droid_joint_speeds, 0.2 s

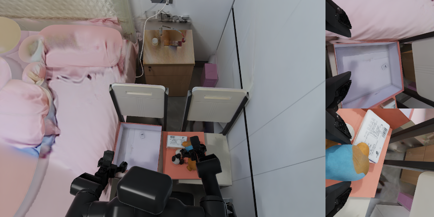R joints 8 -21 9 -115 -13 64 4, 400 -226 91, 53 14 -84, 32 -95 4, 82. L joints 35 14 8 -157 26 82 10, 269 228 217, 56 -7 -83, -16 -99 -3, 82. Camera 59 -44 1442, 41 1 -91, 5 -100 1

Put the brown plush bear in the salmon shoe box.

[0.01, -0.01, -0.01, -0.01, 0.00, -0.01, 0.01, 0.00, 0.00, 0.00, 0.00, 0.00, 0.00, 0.00, 0.00, 0.00]
